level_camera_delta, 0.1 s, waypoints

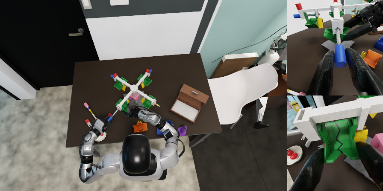R -102 1038 438, -71 50 50, 58 0 81, 52. L -197 1007 352, 56 27 79, 81 2 -58, 16. Camera 1198, 1 89 45, 100 -1 0

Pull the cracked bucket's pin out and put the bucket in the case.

R501500501500500500460 L494499494498501498484
